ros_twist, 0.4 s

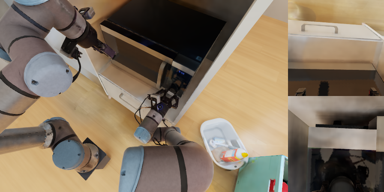R 553 98 461, 100 3 0, -3 100 -2, 40. L 400 387 686, 42 2 -91, -3 100 0, 88. Camera 152 7 1094, 38 28 -88, 59 -81 0

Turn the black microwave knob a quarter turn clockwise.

right_twist: {linear: {x: 0.000, y: 0.000, z: 0.000}, angular: {x: 1.01, y: 0.03, z: 0.00}}
right_gripper: {position: 0.000}
left_twist: {linear: {x: 0.000, y: 0.000, z: 0.000}, angular: {x: 0.00, y: 0.00, z: 0.00}}
left_gripper: {position: 0.088}
